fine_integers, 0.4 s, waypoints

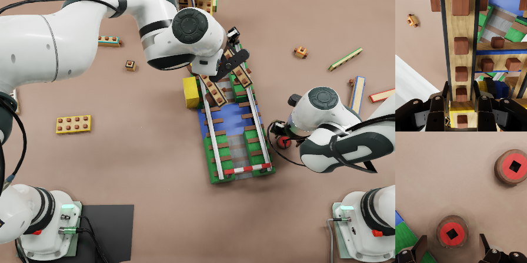R 247 -294 41, 3 -2 -100, -43 -90 1, 75. L 465 -54 277, 46 -27 -85, -41 78 -47, 32. Camera -93 19 1035, 35 1 -94, 0 -100 -1
24706,-29356,4100,30484,-6820,473,7545,46544,-5365,27746,-7360,25919,-5596,3178

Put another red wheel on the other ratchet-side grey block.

24987,-29184,1705,30521,-7241,128,7530,46544,-5365,27746,-7390,25914,-5603,42
